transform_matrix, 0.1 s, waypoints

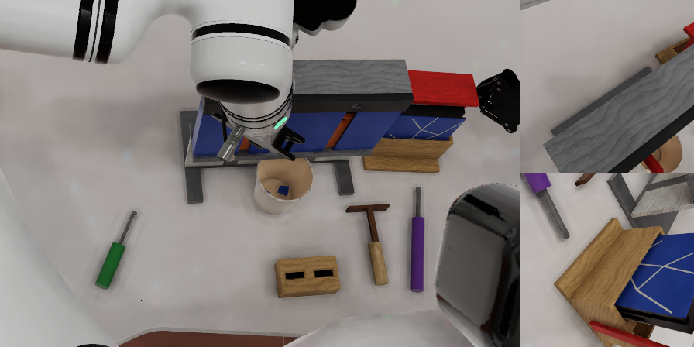R 432 -264 103, 54 52 -66, 46 48 75, 0. L 305 61 226, 26 -22 -94, -55 -84 4, 0. Camera -2 201 860, 38 -20 -90, -8 -98 18
right matrix: -0.710 0.457 0.537 0.432 0.704 0.482 0.521 -0.264 -0.020 0.748 -0.663 0.103; gripper: 0.000
left matrix: 0.795 -0.548 0.261 0.305 -0.506 -0.835 -0.216 0.061 0.336 0.040 -0.941 0.226; gripper: 0.000

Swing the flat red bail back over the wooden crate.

right matrix: -0.716 0.457 0.528 0.428 0.698 0.485 0.528 -0.262 -0.015 0.746 -0.666 0.103
left matrix: 0.718 -0.612 0.332 0.303 -0.605 -0.784 -0.138 0.057 0.345 -0.102 -0.933 0.228
